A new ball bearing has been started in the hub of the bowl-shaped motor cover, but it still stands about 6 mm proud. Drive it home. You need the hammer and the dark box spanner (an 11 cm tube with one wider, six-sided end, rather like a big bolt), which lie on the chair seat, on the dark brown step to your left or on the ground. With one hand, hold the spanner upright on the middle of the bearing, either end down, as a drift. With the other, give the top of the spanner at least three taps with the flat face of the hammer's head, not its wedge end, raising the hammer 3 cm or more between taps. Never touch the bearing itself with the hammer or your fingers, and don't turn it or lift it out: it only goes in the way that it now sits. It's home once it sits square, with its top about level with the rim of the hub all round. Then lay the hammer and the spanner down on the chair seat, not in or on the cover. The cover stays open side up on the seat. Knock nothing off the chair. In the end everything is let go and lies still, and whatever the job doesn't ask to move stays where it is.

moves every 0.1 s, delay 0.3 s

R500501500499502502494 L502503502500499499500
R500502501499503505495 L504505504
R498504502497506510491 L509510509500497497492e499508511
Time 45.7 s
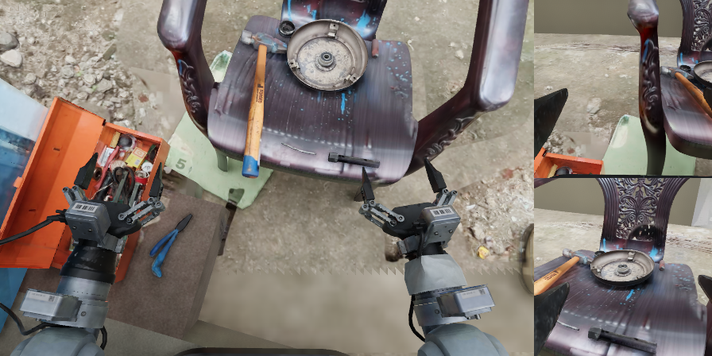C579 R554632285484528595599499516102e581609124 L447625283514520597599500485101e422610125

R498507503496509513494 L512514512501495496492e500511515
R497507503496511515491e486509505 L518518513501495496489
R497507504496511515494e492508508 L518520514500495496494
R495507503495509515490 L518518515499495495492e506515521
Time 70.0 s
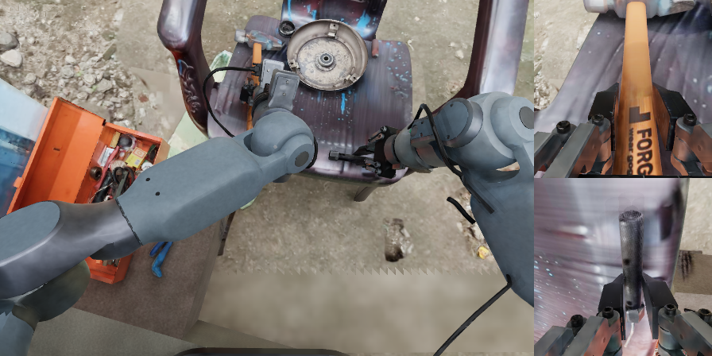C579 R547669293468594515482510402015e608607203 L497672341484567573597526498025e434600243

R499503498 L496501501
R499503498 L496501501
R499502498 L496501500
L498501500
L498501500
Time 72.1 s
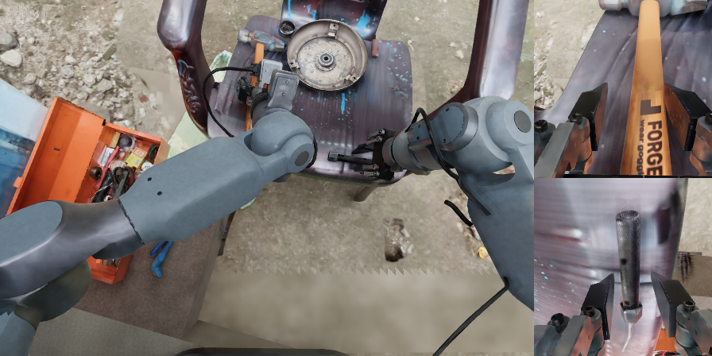C579 R546669292469594515482510402032e608607203 L496672341482566573596528498043e434600244

R503463502 L508466494
R502470501 L507473494
R502478501 L505479496e495488507
R500490499 L503489497e496490507
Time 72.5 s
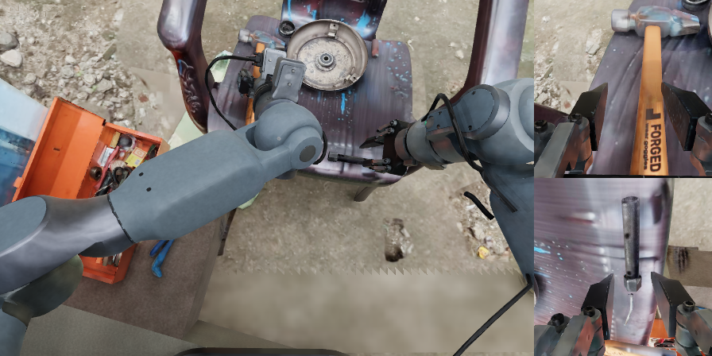C579 R547657292468594515482509402032e611603205 L497661340481566572596528499043e432597245

R500496500 L501493501
R499500498
hold
hold
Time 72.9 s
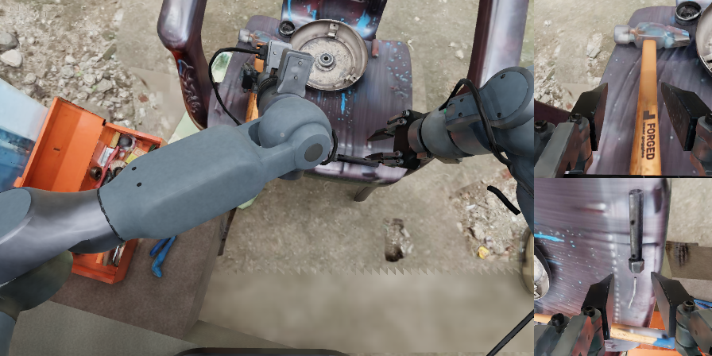C579 R548649293469594516482510402032e615598207 L499654339482566573596528498043e431594247

hold
hold
hold
hold
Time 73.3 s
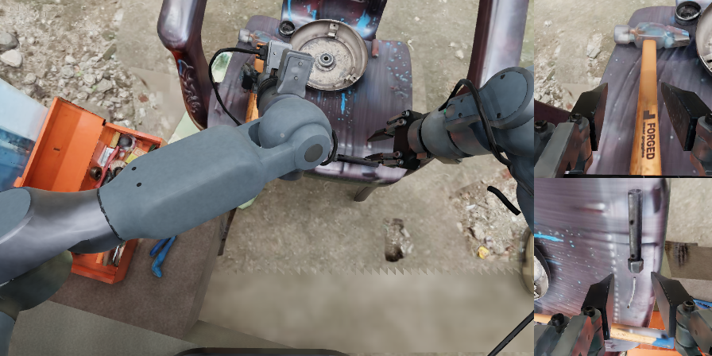C579 R548649293469594516482510402032e615598207 L499654339482566573596528498043e431594247

hold
hold
hold
hold
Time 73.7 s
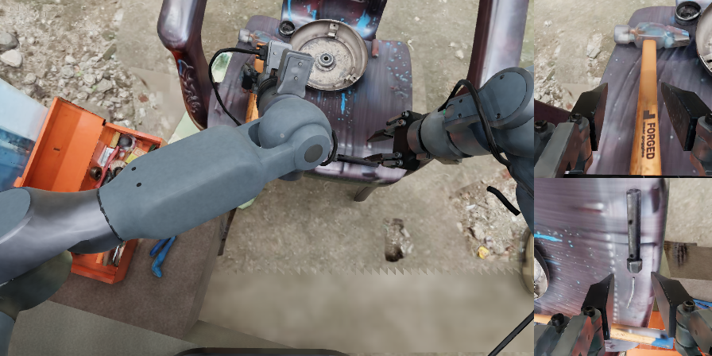C579 R548649292469594515482510402032e615598207 L499654339482566573596528498043e430594247

hold
hold
hold
hold
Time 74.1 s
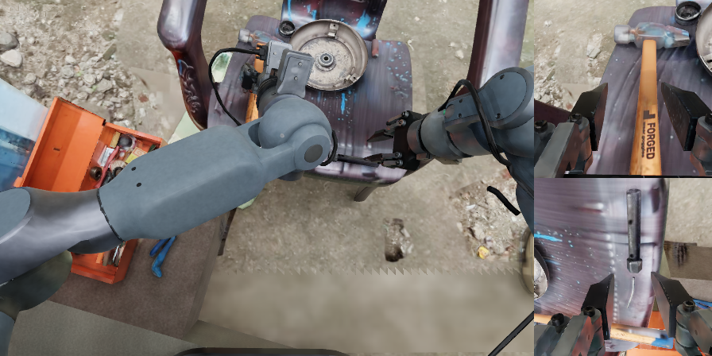C579 R548649292469594515482510402032e615598207 L499654339482566573596528499043e430594247

done
